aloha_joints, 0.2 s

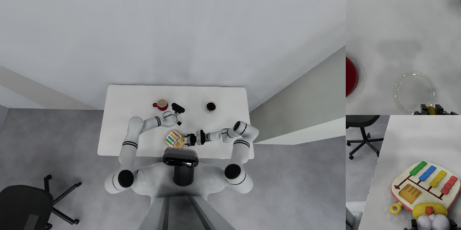R joints 56 89 -32 67 58 39 -172, 235 -86 26, 3 70 -71, 100 -4 0, 52. L joints -77 -110 156 54 107 49 147, 376 -13 60, 17 -15 -97, -61 -79 1, 16. Camera 46 22 1264, 30 -1 -95, -3 -100 0
[-1.347, -1.912, 2.714, 0.937, 1.874, 0.862, 2.567, 0.26, 0.984, 1.550, -0.562, 1.165, 1.012, 0.685, -3.007, 0.83]

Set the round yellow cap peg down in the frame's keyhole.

[-1.307, -1.847, 2.772, 1.146, 1.958, 0.849, 2.507, 0.01, 0.984, 1.550, -0.562, 1.165, 1.012, 0.685, -3.007, 0.75]
